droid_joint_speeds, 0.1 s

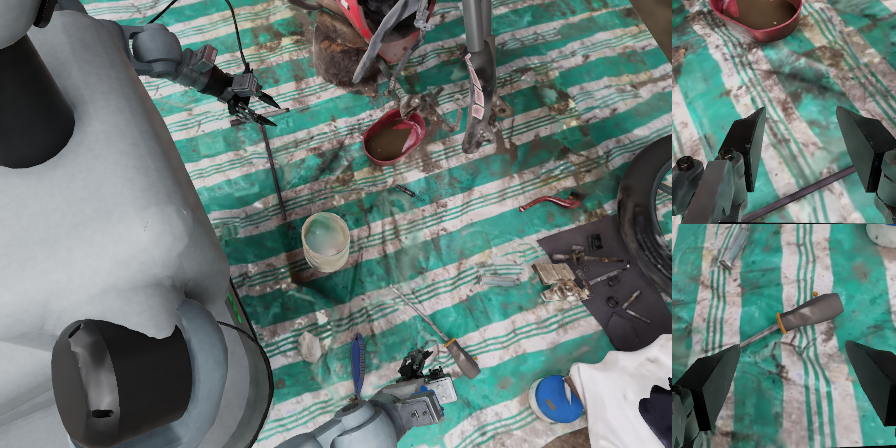R joints -101 62 39 111 45 -31 4, 339 -334 178, 65 9 -75, -11 -97 -21, 70. L joints 111 -47 -45 -103 -16 5 28, 302 346 189, 63 -36 -69, -59 -80 -11, 46. Camera 125 -316 1150, 17 33 -93, 89 -46 0

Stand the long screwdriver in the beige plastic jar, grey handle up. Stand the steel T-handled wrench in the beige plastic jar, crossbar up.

[0.45, 0.01, -0.19, -0.18, 0.78, -0.31, 0.84, 0.31, -0.25, 0.35, 0.26, 0.29, 0.25, -0.10, 0.24, 0.55]
